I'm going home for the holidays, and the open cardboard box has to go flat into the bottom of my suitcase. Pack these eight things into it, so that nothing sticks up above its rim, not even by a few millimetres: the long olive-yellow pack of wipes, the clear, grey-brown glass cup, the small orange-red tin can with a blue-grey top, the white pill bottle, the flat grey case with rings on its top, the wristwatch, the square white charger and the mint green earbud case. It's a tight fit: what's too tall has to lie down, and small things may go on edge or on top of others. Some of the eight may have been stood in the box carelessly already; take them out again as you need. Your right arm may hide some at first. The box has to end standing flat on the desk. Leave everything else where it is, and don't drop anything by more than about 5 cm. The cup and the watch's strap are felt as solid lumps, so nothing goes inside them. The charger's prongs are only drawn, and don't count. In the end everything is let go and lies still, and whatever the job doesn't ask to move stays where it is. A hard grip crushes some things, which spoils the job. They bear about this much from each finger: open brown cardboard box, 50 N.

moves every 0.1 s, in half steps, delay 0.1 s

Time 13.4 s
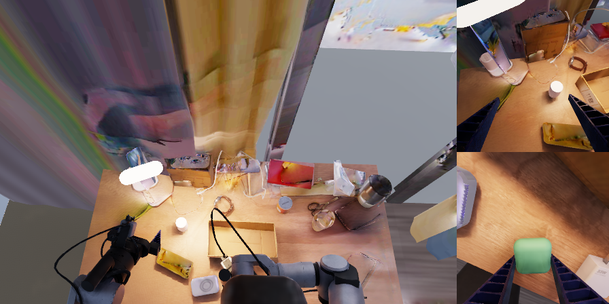C563 R516826275500600500582500558049e576746275 L433769321523558578596501471104e411744205

R500474500500500500460
R500446500500500500460
R499420510501502502490e505456539
R503410517501506502490e507444550
R513410544503516501490
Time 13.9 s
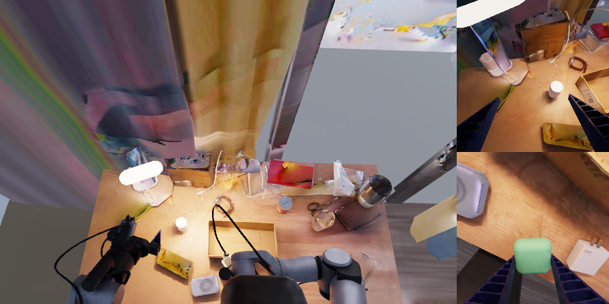C563 R517812275501600499583500555049e578740280 L433769321523558578596501471104e411744205

R518418557503524501490
R519424563503528501490e526436536
R518428557501526502490e524426537
R510456540503514501490
R502488515
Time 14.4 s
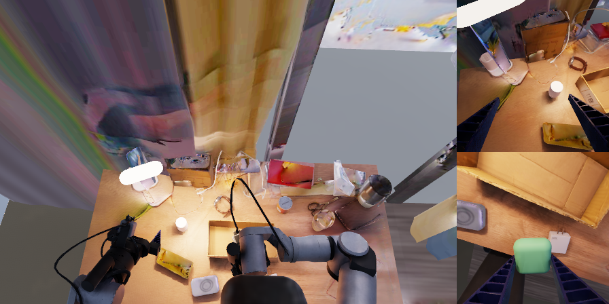C563 R521796287500600499592500538049e582728288 L433769321523558578596501471104e411744205

hold
hold
R502506511500508500490e503498501
R510520540497526499490e510490501
R526534578497544499490e518482503
R542540603501556497490e523478503
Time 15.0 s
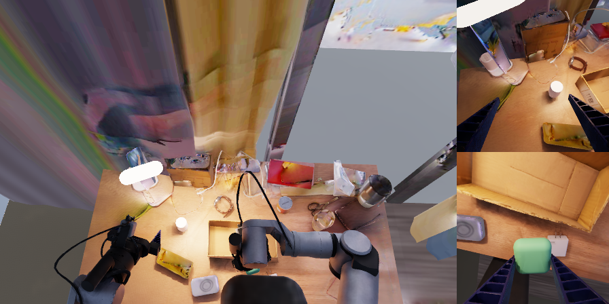C563 R523799296500600498598501521049e584725289 L433769321523558578596501471104e411744205

R549536601503554498490e520478502
R539522572503536501490e514484501
R520508533502514499490e507494500
R502500508
hold
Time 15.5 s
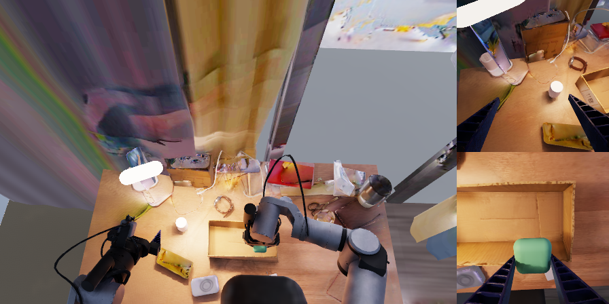C563 R530804310500600500600500495049e587722289 L433769321523558578596501471104e411744205

hold
hold
R493516500
R486530497
R490546492
R499554494
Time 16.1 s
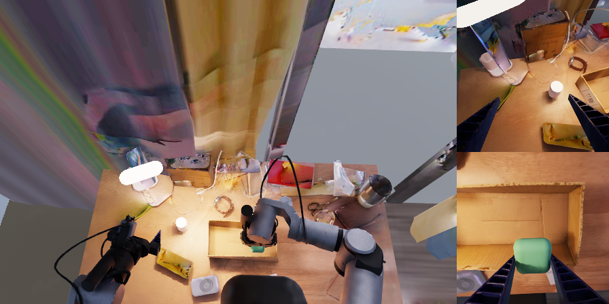C563 R528807311500600501600500495049e585724289 L433769321523558578596501471104e411744205

R503558493
R500556493
R503556493
R501554495
R503540493
